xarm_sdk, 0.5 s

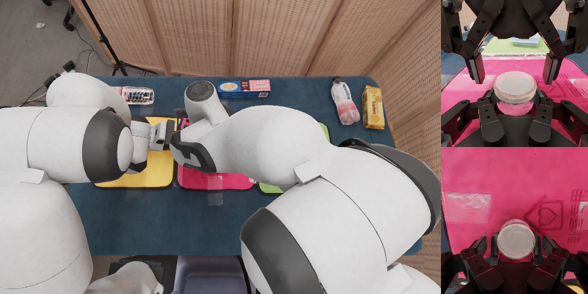R 488 70 48, 0 0 -100, -100 -6 0, 85. L 486 78 19, 6 -94 -33, -100 -7 0, 55. Camera 167 -3 853, 36 3 -93, 8 -100 0
right.set_servo_cartesian([488.4, 69.7, 47.5, 179.9, -0.3, -86.4])
right.set_gripper_position(847)
left.set_servo_cartesian([485.9, 78.4, 18.6, -179.9, -70.8, -86.1])
left.set_gripper_position(550)

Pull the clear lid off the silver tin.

right.set_servo_cartesian([489.5, 69.2, 48.8, 180.0, -0.2, -86.5])
right.set_gripper_position(850)
left.set_servo_cartesian([485.9, 78.4, 18.7, -179.9, -70.8, -86.1])
left.set_gripper_position(336)
